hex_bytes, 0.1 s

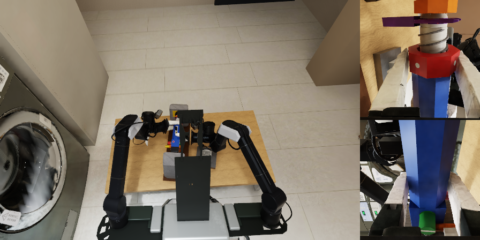R -40 995 554, -100 1 9, 1 100 1, 42. L -50 991 634, 92 23 31, 26 -96 -5, 52. Camera 1439, -2 83 56, 100 3 0

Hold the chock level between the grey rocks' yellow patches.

7F47C981381D7F87F372280280B800800800800423
